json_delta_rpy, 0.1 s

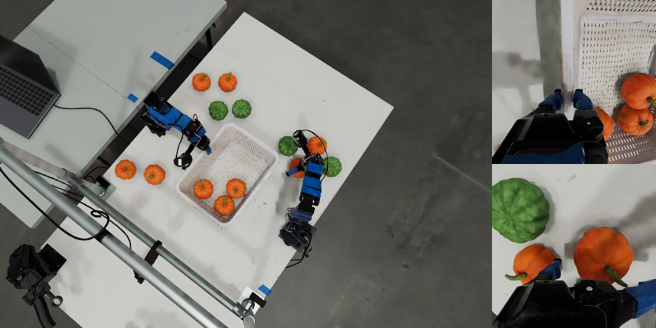R 227 -212 55, 30 14 -94, -90 36 -23, 95. L 13 93 98, 1 -22 -98, 5 -97 22, 14. Camera -167 -240 1282, 19 16 -97, 64 -77 0

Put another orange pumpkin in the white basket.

{"right": {"position": {"x": -1.6, "y": 2.1, "z": -5.4}, "rotation": {"roll": 0.1, "pitch": -0.2, "yaw": 0.6}, "grip": 0.83}, "left": {"grip": 0.00}}
